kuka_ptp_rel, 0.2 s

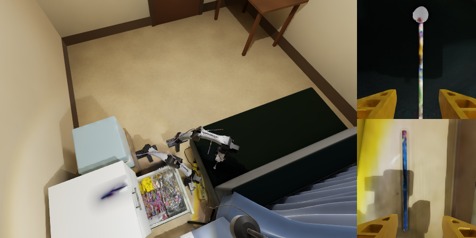R joints 41 171 120 -36 20 40, 403 125 -32, 25 -22 -94, -2 -97 23, 42. L joints 45 129 133 -93 17 96, 337 436 362, 23 -18 -96, -76 -65 -6, 39. Camera 609 -64 1914, -43 17 -89, 36 93 0

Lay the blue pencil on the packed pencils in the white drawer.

R: PTP_REL {A1 0.02, A2 0.93, A3 0.63, A4 0.30, A5 -0.04, A6 -0.09}
R: GRIP(41.7)
L: GRIP(39.5)
